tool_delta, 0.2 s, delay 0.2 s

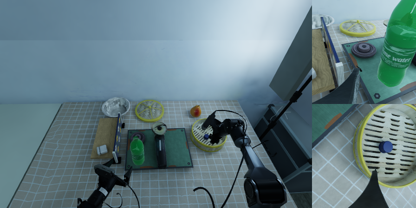R 321 740 514, -4 90 43, 62 -32 72, 55. L -155 758 342, 37 25 89, 93 -5 -38, 98. Camera 925, 1 71 71, 100 -1 0

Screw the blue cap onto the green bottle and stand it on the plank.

R509527555510490483499 L512519517492505506500
